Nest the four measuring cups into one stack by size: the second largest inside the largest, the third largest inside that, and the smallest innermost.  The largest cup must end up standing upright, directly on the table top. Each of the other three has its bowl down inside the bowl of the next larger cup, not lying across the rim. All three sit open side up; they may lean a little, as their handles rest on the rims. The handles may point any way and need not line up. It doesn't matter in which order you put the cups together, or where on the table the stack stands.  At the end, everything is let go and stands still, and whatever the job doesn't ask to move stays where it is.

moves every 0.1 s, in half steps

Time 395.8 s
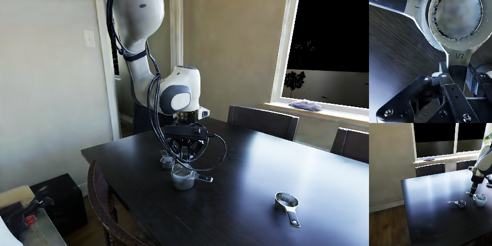C519 R501599416499599512401498511027e453449346

R512544514502498496530
R513530510500498494530
R514520508500498494530
R512516507500498494520
R511516505500498494511
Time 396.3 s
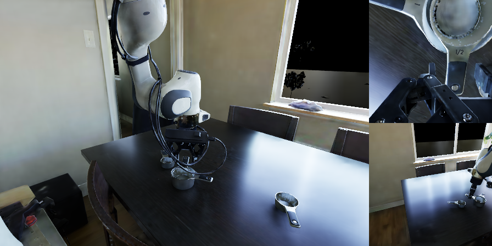C519 R501601417499599513401498511056e455452348

R509518504
R507518503
R507518503
R507518503
R507518503
R508518501
R506518500
R504500502
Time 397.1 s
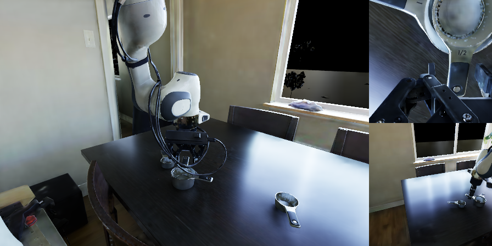C519 R502602417501599513400499510056e455452348

R506480502
R506442502
R503408499
R509388484497502501500
R515380469
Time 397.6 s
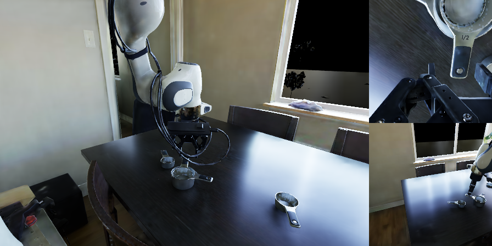C519 R505592419503599514400501510056e452448346

R540408439494506504500
R560440417494508504500
R583472394493508506500
R600490383493510506500
R612496382493510506500
